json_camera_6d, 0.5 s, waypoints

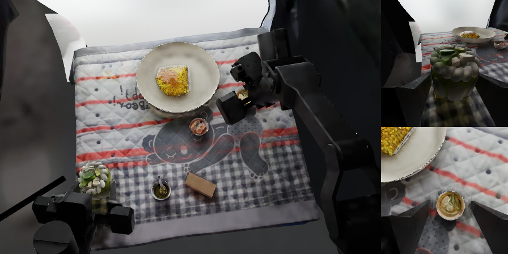R 130 -68 854, -24 5 97, 85 -47 23, 66. L -193 118 742, 11 -70 71, 99 11 -4, 60. Camera 766, 0 -42 -91
{"right": {"position": [0.130, -0.068, 0.854], "rotation": [-0.465, -0.882, -0.072, 0.853, -0.468, 0.231], "gripper": 0.066}, "left": {"position": [-0.193, 0.118, 0.742], "rotation": [0.051, -0.708, -0.705, 0.993, 0.114, -0.043], "gripper": 0.060}}

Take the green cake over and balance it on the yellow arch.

{"right": {"position": [0.131, -0.068, 0.854], "rotation": [-0.464, -0.883, -0.072, 0.854, -0.467, 0.230], "gripper": 0.030}, "left": {"position": [-0.193, 0.119, 0.742], "rotation": [0.047, -0.708, -0.704, 0.993, 0.112, -0.046], "gripper": 0.086}}
